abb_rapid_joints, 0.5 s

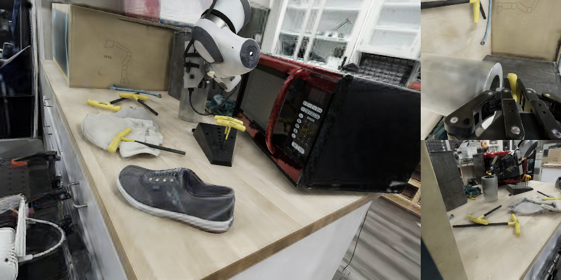R joints -20 29 12 -103 71 106 -41, 664 125 180, 15 94 -32, 3 31 95, 14. Camera 147 -654 305, 60 71 -38, 80 -58 18
MoveAbsJ [-20.3,29.4,12.5,-102.9,71.4,106.1,-40.6], vmax, fine, tool0;
g_MoveTo 13.8;

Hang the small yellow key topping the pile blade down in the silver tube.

MoveAbsJ [-19.7,28.9,11.9,-103.2,71.4,106.3,-40.6], vmax, fine, tool0;
g_MoveTo 2.9;
